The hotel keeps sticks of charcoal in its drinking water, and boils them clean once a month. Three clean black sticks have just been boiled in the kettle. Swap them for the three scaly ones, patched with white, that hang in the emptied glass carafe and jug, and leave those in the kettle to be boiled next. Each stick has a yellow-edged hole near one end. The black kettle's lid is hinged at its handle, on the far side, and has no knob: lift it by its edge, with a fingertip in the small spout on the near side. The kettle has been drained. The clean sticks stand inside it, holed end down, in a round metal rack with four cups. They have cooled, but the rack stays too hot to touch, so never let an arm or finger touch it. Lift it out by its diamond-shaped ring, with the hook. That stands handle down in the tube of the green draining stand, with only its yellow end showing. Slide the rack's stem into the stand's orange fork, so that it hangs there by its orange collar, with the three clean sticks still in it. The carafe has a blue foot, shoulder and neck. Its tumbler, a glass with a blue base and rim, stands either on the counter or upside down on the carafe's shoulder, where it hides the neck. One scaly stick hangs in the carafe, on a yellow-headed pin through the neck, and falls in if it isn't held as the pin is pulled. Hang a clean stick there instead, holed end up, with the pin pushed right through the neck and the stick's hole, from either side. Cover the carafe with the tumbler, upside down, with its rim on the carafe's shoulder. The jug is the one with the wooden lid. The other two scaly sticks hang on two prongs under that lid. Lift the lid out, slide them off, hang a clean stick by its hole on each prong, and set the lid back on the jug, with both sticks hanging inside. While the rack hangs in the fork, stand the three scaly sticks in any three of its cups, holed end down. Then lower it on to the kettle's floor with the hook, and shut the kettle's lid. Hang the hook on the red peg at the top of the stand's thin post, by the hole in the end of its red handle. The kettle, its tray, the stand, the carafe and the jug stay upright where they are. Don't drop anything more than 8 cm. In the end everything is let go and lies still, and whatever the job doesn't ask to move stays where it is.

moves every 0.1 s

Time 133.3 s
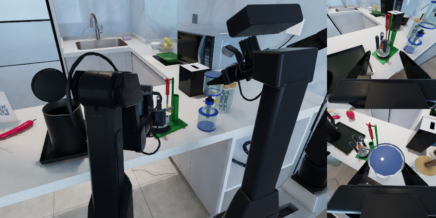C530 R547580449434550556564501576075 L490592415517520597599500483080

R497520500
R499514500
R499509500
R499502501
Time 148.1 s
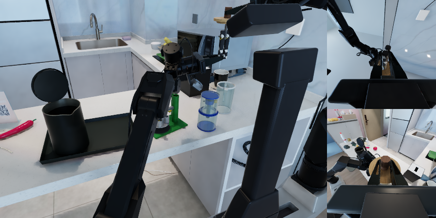C530 R551517447409519536537501593022 L554553443597480509491501600017

L499498500
L499498500
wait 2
L498497500
L497496500
L494496498
L491496497
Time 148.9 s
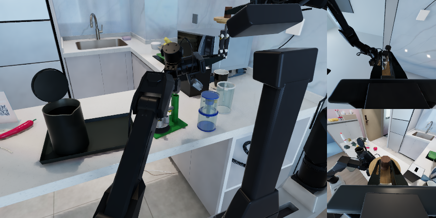C530 R551516446409519536537501593022 L554553443597480509491501600017

L484495495
L479494493
R501499501 L466493493499497499490
R502498502 L457492494497495497490
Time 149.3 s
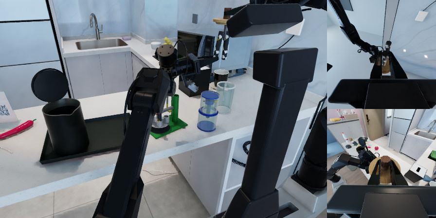C530 R550517446408519535535502593022 L547553440597478510491505599018

R502497503 L471487505488490492490
R501497501 L491486516478486487490
R499502499 L508487514474487485490
R498505499 L514486510474488484490
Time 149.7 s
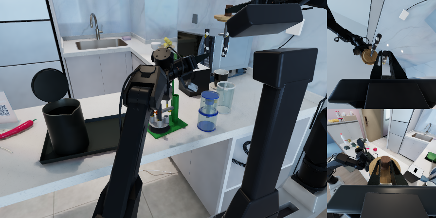C530 R551515446408517536537500593022 L542552449587470538476541588017

R498505500 L511489509472488483490
R499504500 L507493508471489483490
R499503501 L503498507471488481490
R499502501 L500500506471487480490
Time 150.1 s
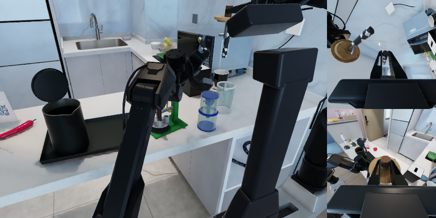C530 R551516446409518536537500593022 L543554456569474568478581554017

L498505503471487478490
L495506501471486477490
L491509498472485475490
L489509496473484473490
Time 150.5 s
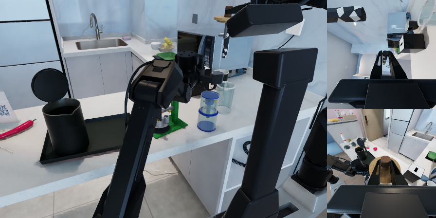C530 R551516446409518536537500593022 L539563459544491589504600508017

L486511493476482471490
L483510490478479470490
L481510486481477468490
L479507484484475467490
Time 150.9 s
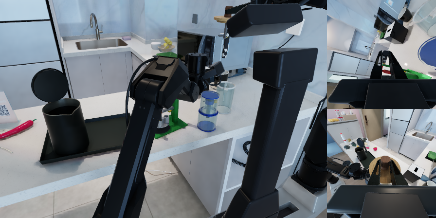C530 R551516446409518536537500593022 L530573456511511599551585485017

L476504481489473467490
L473502479493471467490
L472495476500469467490
L471491474504467468490
